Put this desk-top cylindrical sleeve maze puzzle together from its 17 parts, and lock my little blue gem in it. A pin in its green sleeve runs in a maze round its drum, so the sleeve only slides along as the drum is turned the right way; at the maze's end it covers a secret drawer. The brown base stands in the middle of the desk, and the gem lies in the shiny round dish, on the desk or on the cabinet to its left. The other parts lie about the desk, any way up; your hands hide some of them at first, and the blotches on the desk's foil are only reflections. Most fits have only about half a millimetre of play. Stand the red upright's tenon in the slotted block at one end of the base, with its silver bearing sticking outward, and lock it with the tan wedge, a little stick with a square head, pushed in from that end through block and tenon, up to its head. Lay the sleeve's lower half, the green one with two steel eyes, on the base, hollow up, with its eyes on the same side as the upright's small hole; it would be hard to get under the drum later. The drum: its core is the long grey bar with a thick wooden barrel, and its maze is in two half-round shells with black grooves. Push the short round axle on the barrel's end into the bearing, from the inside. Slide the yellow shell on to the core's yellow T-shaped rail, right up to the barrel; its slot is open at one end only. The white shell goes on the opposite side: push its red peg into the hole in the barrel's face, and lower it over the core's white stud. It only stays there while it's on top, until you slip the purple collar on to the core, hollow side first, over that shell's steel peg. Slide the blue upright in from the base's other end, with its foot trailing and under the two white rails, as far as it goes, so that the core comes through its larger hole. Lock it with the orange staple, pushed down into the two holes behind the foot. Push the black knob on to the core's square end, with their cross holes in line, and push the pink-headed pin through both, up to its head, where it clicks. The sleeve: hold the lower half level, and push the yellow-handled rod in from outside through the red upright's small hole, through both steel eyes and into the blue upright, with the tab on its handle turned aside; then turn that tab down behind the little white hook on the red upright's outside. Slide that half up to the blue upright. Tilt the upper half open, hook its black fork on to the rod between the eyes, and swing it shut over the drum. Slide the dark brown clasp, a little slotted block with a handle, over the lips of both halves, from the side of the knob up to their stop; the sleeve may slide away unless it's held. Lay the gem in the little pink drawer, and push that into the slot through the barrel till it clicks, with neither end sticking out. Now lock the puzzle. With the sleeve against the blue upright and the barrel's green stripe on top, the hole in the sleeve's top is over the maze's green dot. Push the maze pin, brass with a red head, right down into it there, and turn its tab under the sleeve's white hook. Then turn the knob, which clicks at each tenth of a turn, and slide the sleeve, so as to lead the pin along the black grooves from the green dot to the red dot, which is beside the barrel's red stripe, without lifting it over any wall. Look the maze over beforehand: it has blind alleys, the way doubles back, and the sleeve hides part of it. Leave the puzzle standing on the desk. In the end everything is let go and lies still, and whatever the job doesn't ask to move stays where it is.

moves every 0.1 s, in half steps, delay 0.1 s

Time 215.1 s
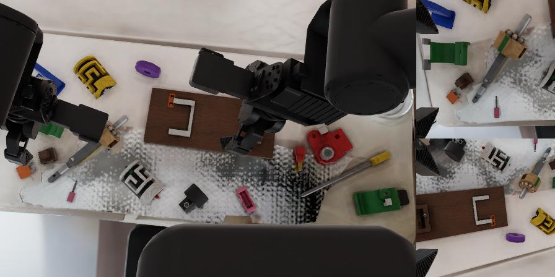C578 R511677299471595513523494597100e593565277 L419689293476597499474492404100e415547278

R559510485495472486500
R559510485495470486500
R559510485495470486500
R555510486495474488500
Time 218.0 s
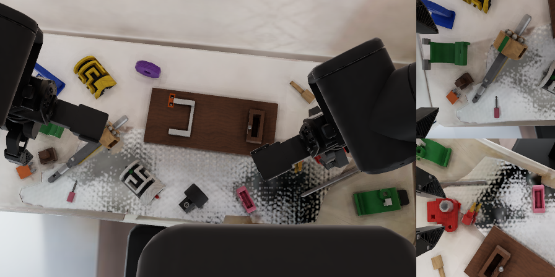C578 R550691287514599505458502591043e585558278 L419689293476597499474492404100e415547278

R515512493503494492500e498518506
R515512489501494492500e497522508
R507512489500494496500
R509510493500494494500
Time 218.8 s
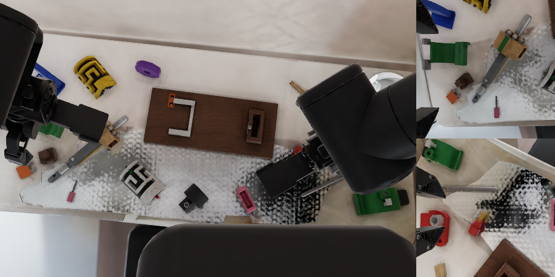C578 R555695286523597509452503587043e583563281 L419689293476597499474492404100e415547278

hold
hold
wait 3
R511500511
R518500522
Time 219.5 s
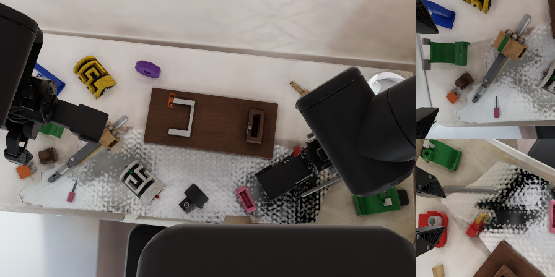C578 R555695285522597509451503587043e584564281 L419689293476597499474492404100e415547278

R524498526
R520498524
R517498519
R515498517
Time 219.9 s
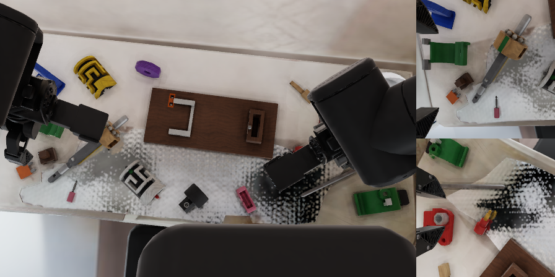C578 R558695289522597509451503587043e585562280 L419689293476597499474492404100e415547278

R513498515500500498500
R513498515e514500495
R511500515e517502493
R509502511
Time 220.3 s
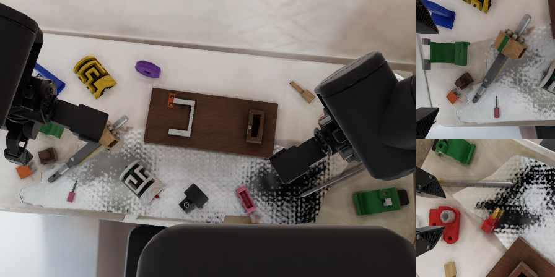C578 R561695292523597509451503587043e587562279 L419689293476597499474492404100e415547278

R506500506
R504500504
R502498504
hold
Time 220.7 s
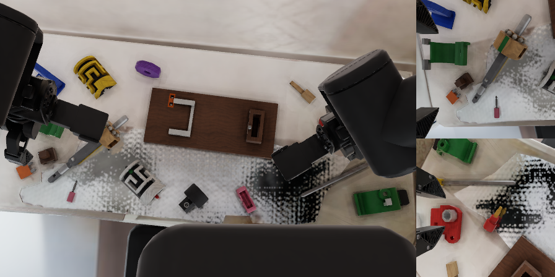C578 R561695293523597509451504587043e588562279 L419689293476597499474492404100e415547278

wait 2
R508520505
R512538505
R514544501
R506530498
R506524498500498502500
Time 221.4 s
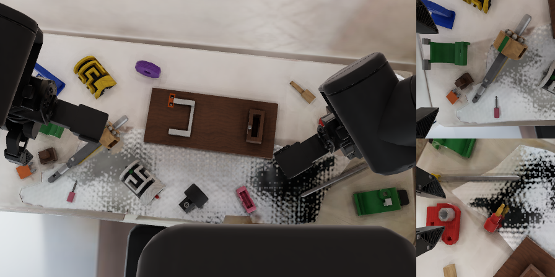C578 R563701294523597509451503587043e588566280 L419689293476597499474492404100e415547278

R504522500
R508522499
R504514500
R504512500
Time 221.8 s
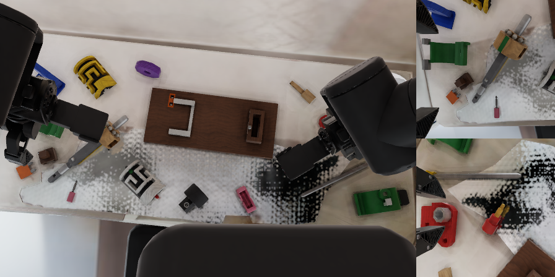C578 R564705294522597510451503587043e588569280 L419689293476597499474492404100e415547278

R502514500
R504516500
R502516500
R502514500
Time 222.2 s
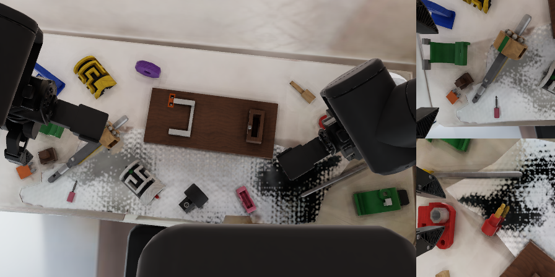C578 R564707294522597509451503587043e588571280 L419689293476597499474492404100e415547278

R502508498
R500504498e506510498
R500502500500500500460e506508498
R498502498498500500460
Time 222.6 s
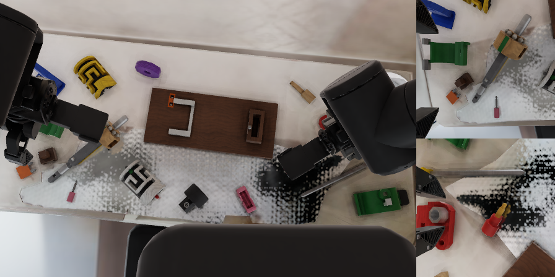C578 R565708295522597510451503587033e588572281 L419689293476597499474492404100e415547278

R498502498498500500468
R498502498500500500478
R498502498500500500478
R498502498500500500478
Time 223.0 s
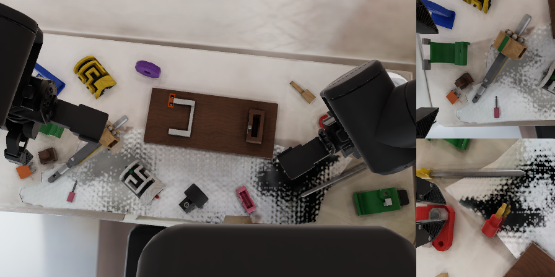C578 R565708294522597509451503587024e589571280 L419689293476597499474492404100e415547278

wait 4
R496460498
R492418497
R467408509499508508490
R447422516497516514490
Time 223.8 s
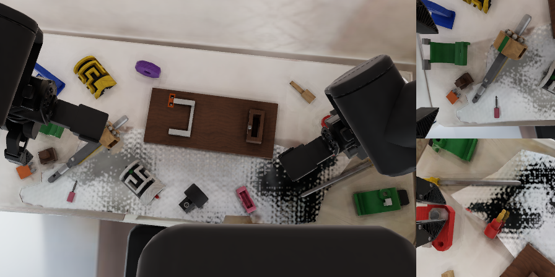C578 R563697293521597506453505588024e590565278 L419689293476597499474492404100e415547278

R431448514497520518490
R426464516496522520490
R451482512497516514490
R449484510495516514490
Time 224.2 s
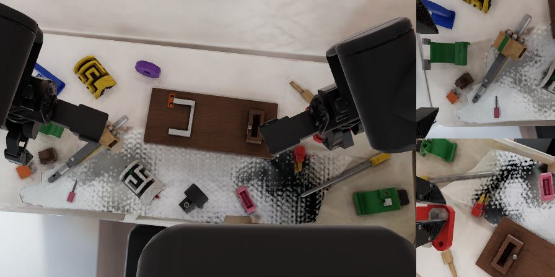C578 R551690294512599501464503593024e593561276 L419689293476597499474492404100e415547278

R437482505493522517490e498502502
R449482512497516514490
R455484512497514512490
R449484508495516514490
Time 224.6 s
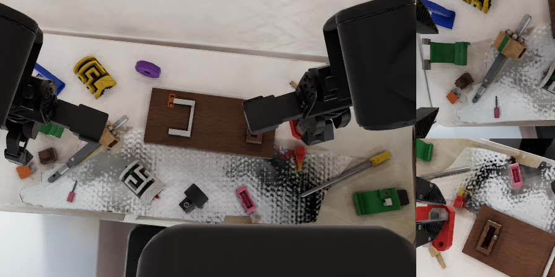C578 R541687295502600496475505597024e593562276 L419689293476597499474492404100e415547278

R449484510495514514490
R471490508497508508490
R477492506498508506490
R476492504497510508490
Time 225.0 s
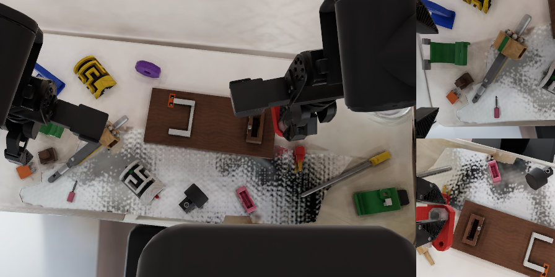C578 R533684296494600492483506598024e592563277 L419689293476597499474492404100e415547278

R475490506499508508490
R480492504500506506490
R482494505498506504490
R486496505498506504490
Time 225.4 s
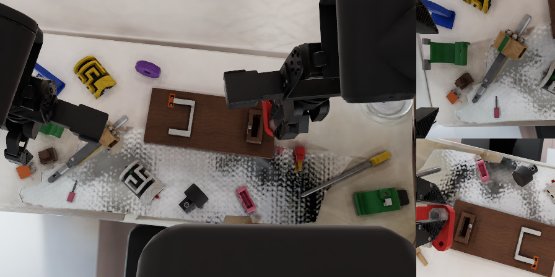C578 R529683296489599491488507599024e593564277 L419689293476597499474492404100e415547278

R486496505
R486494503500504504490
R486494503500504504490
R492496503
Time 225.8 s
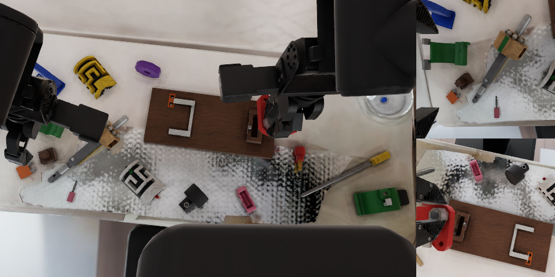C578 R526682296487599491491508599024e592564277 L419689293476597499474492404100e415547278

R498498504
hold
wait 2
L530500502499496486492
L562498505496492470492
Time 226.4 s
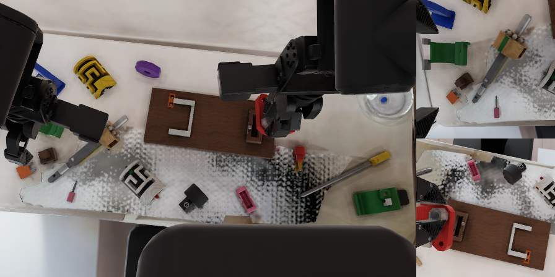C578 R526682297486599491491508599024e592565277 L421689293478598498474492404100e414547278

L544496508500494478494
L543498509500494478500
L564498505498492470500
L544498508500494478500
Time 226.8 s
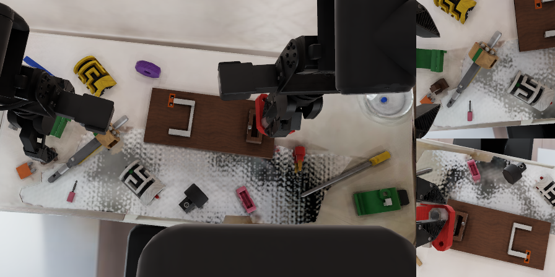C578 R526682297486599491492508599024e592565277 L432689294497600496477495403093e408547274

L544498508498494478500
L562498507496492470500
L546498508500494478500e463526483
L546500504498494478500e465532483
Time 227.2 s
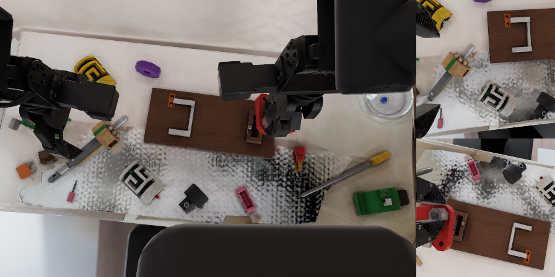C578 R526682297486599491492508599024e592565277 L443689295516599494481497402093e401551271

L566500503496492470500
L546500506498494478500
L546500504498494478500
L564498505498492470500
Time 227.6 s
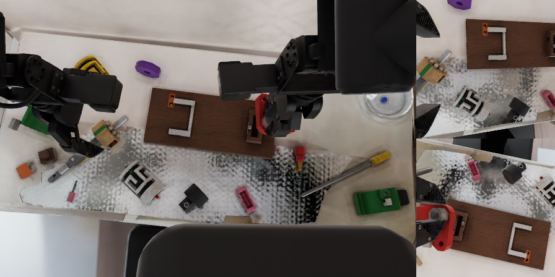C578 R526682297486599491492508599024e592565277 L454689296532594494485499401093e395557268

L546500502498494478500
L548500504498494476500
L566498507497492468500
L544502504496492478500
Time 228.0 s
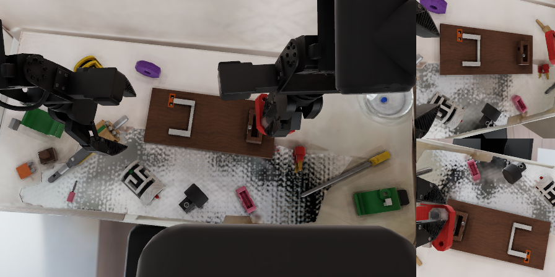C578 R526682297486599491492508599024e592565277 L465688297550586494489500401093e392564267

L544502504498494478500
L566498505498492470500
L546502502496494478500
L546504500496494478500
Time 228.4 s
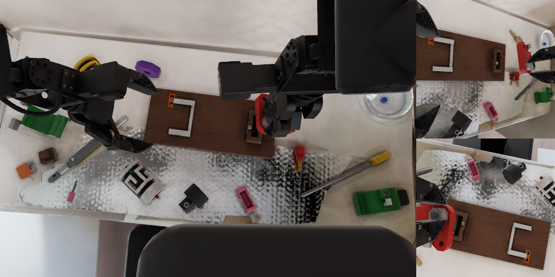C578 R526682297486599491492508599024e592565277 L476688298566575496494500400093e391573268

L562500505496492470500
L544504500496494480500
L544504502496494480500e505548508
L566498507498492470500e513562513
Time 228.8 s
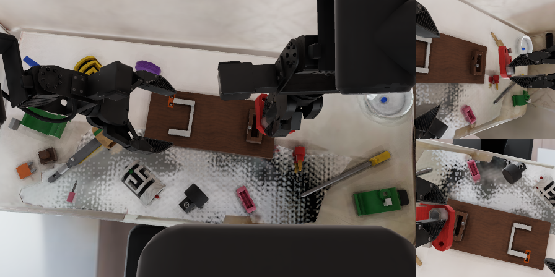C578 R526682297486599491492508599024e592565277 L488687299579561497498498400093e392582271

L546504502498492478500
L546506498496494478500
L562498505497492468500
L546504500496494478500
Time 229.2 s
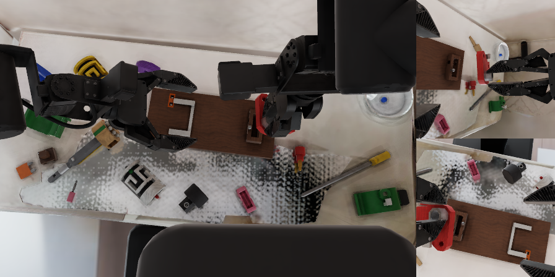C578 R526682297486599491492508599024e592565277 L498686300588547501502497400093e395591273

L540508497495494482500
L548500506498494478500
L548504500498496478500
L526506500497496488500
